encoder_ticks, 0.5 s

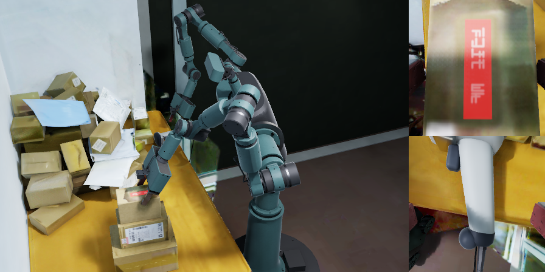R joints 57 43 51 115 -81 -39 1, 409 -535 82, 42 18 -89, 39 -92 0, 86. L joints -100 79 57 -130 -114 35 -87, 582 265 333, 49 5 -87, 11 -99 1, 86. Base. Head 0 72. Camera 543 1433 1350, -12 -82 -56, -99 15 0
2698,2540,2628,3354,1128,1603,2059,86,914,2947,2692,565,747,2452,1061,86,0,0,2048,2049,2869

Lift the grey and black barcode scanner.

2698,2540,2628,3354,1128,1603,2059,86,890,2920,2651,579,694,2510,1100,86,0,0,2048,2048,2869
